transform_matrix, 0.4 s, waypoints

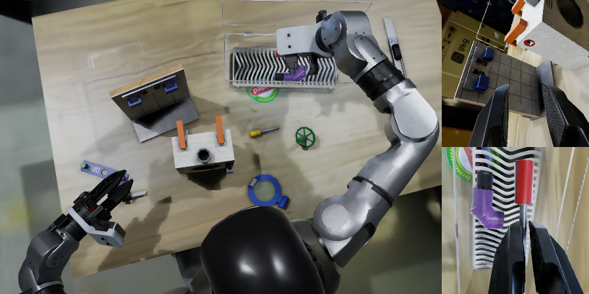R 326 -281 104, 28 15 -95, 90 -38 21, 5. L 242 140 146, 33 -92 -21, -52 0 -85, 26. Camera 100 19 931, 15 -8 -99, -46 -89 0
right matrix: 0.325 0.902 0.284 0.326 0.913 -0.377 0.154 -0.281 0.246 0.209 -0.946 0.104; gripper: 0.005
left matrix: -0.786 -0.522 0.332 0.242 -0.391 0.003 -0.920 0.140 0.480 -0.853 -0.207 0.146; gripper: 0.026

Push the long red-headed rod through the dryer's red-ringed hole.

right matrix: 0.400 0.910 0.109 0.314 0.788 -0.402 0.467 -0.151 0.469 -0.101 -0.878 0.176; gripper: 0.000
left matrix: -0.871 -0.103 0.480 0.226 -0.491 0.168 -0.855 0.131 0.008 -0.980 -0.197 0.161
